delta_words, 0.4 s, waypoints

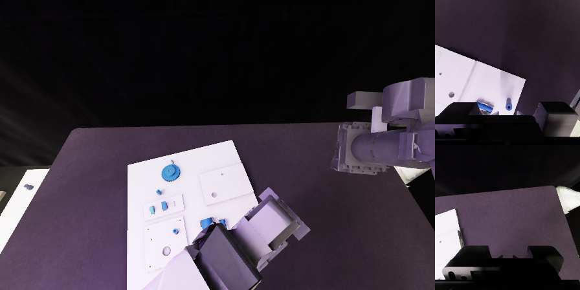R 280 396 216, 7 82 57, 99 -1 -11, 21. L 50 487 52, 34 90 27, 60 1 -80, 38. Camera 565, -2 81 58, 100 3 0

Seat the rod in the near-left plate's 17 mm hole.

R right 0 close 1 L right 10 down 23 away 5 tipaway 0 open 1
